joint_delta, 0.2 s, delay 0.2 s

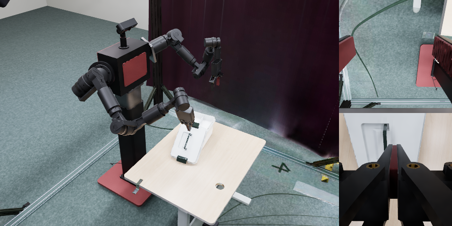R joints -40 62 88 -83 70 112 -52, 509 -130 244, -5 42 -90, 99 13 1, 0. L joints 50 71 -96 -114 -47 142 -49, 383 466 193, 3 0 -100, 1 -100 0, 86. Camera 1195 -1370 1320, -46 69 -56, 83 55 0

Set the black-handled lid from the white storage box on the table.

R367477577434570449467567
